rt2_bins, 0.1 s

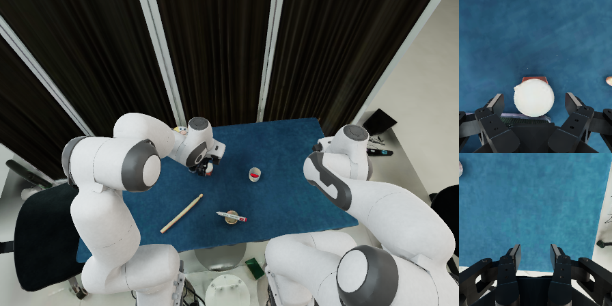R 286 -400 193, 0 0 -100, 15 -99 0, 39. L 454 52 56, -1 -1 -100, -93 35 1, 80. Camera -112 -14 1137, 50 -3 -86, -8 -100 0

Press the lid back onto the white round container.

0 128 128 128 128 128 128 136 128 128 129 127 129 127 16
